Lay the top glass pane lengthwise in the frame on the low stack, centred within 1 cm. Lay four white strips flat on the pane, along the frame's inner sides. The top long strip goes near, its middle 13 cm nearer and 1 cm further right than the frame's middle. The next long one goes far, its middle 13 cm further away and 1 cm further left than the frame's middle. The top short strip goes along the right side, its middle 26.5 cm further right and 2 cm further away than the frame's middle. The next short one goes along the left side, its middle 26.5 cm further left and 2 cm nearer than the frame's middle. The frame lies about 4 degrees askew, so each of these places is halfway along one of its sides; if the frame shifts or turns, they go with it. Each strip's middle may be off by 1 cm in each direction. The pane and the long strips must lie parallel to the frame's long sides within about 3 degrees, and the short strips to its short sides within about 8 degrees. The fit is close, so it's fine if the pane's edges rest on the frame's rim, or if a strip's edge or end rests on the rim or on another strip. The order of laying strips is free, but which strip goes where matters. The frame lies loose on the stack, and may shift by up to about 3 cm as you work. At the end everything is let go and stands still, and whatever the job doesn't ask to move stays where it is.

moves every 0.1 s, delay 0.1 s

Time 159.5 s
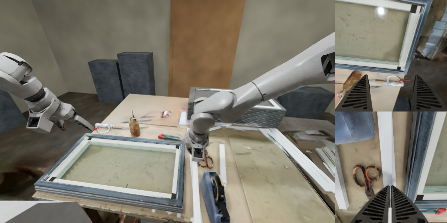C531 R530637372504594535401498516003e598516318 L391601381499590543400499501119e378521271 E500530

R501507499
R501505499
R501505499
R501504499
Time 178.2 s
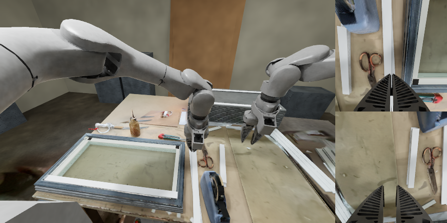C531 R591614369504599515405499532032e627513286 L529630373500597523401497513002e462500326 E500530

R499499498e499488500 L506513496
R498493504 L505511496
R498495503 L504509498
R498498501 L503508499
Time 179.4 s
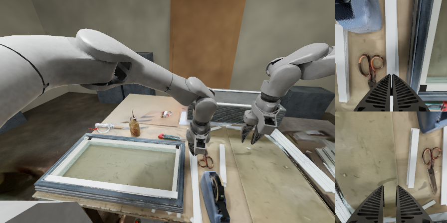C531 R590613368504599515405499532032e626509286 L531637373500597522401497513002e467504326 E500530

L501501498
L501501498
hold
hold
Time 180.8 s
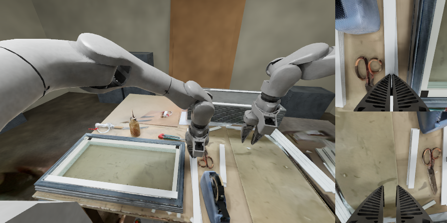C531 R591613368504599515405499532032e626509286 L530640372500598521401498513002e467506326 E500530

L499503502
L499503502
L499502502
L499502501
L499502501
L499502501
L499502501
L499502501
L499502501
L499502501
L502499501
L504496501
L504497500
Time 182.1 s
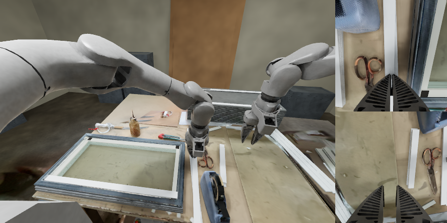C531 R591613368504599515405499532032e626509286 L530640373500598522401498513002e467506326 E500530

L502498500
L501498500
L501498500
L501498500
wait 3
L500499501499500500533
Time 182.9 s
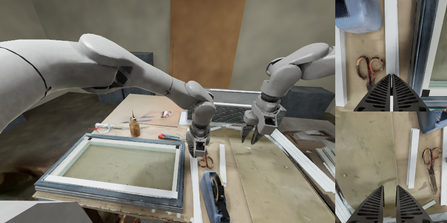C531 R591613368504599515405499532032e626509286 L531640373500598522401497513002e467506326 E500530

L500499500499500500533
L500500500500500500518
hold
hold
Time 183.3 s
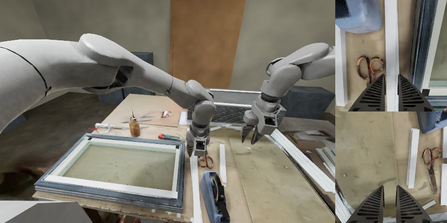C531 R591613368504599515405499532032e626509286 L531640373500598521401497513034e468506326 E500530

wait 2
L500503501
L500505501
L501507500
L500507499
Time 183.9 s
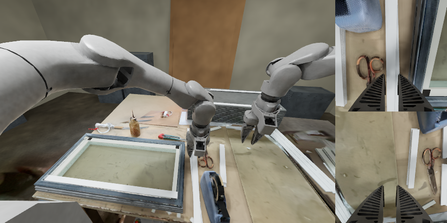C531 R591613368504599515405499532032e626509286 L531640373500598521401498513034e468506326 E500530

L500504499
L500502500
hold
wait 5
L500502499500500500466
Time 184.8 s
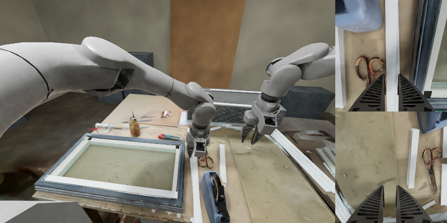C531 R591613368504599515405499532032e626509286 L531641373500598521401497513034e468507326 E500530

L500502499500500500466
L500500499500500500478
L500500499500500500478
L500500499500500500478
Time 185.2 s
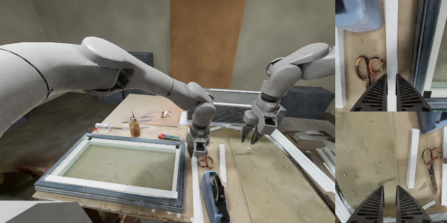C531 R591613368504599515405499532032e626509286 L531641373500598522401497513022e468507326 E500530

L499492499
L499485499
L500480501
L500479501
L500487500
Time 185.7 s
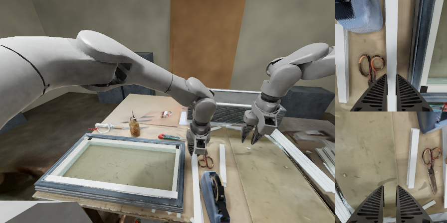C531 R591613368504599515405499532032e626509286 L531636373500598522401497513022e467504326 E500530

L500494500
hold
hold
hold
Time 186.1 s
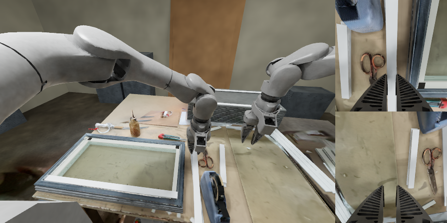C531 R591613368504599515405499532032e626509286 L531634373500598522401497513022e466502326 E500530

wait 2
L494487503500505500490
L487474506500509500490
L488474509501508499490
L483482511501511499490
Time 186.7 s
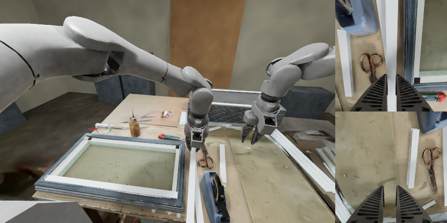C531 R591613368504599515405499532032e626509286 L528628374502598521402497520022e463498326 E500530

L477486511500515500490
L470490512500518501490
L469493513500519500490
L467496512500519500490
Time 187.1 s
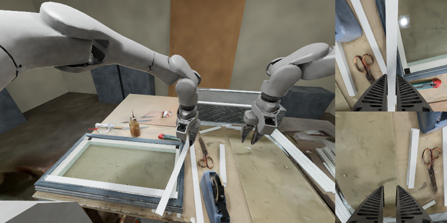C531 R591613368504599515405499532032e626509286 L521623378507598520409498542022e455494326 E500530

Re499494500 L466497511500519500490
Re499493500 L467498510500519501490
R500498503 L468497510500519500490
L467498510499519500490e476502499
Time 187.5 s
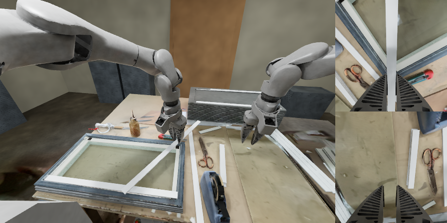C531 R590613368504599515405499531032e626508287 L508622383512598518425497566022e447492325 E500530

L465500508499518500490
L463503506499518500490
L464503505499519500490
L479501504500511500490
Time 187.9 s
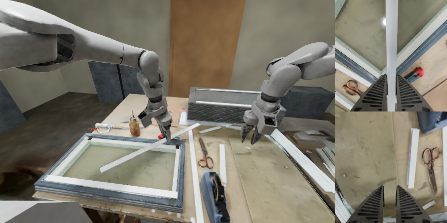C531 R590613368504599515405499531032e626507287 L495622387516598514447497585022e438492325 E500530

R485501496 L484500504500509499490
R471502493 L478502505500513499490
R467503492 L474501507500513500490
R471508494 L473500507500514500490
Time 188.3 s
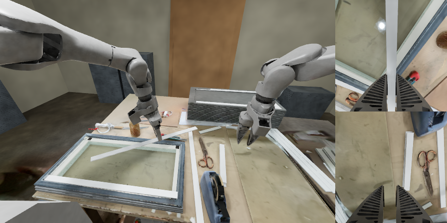C531 R584614367504599515405499532032e625507288 L486623389518598510462498592022e433491324 E500530

R474514494 L468502508501516499490
R481513494 L476501507501512499490
R481515494 L476502506500512499490
R479518495 L470504507500516500490
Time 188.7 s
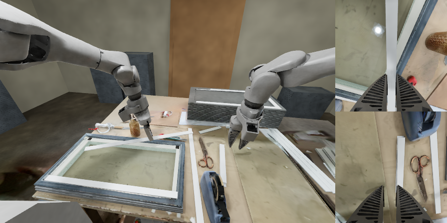C531 R575618365504599515405499532032e623506292 L475624391520598506480498598022e429491323 E500530

R484514495 L476503506500511500490
R488515496 L481505504500509500490
R489516498e494501509 L479508503500511500490
R490517498 L479509502500510500490
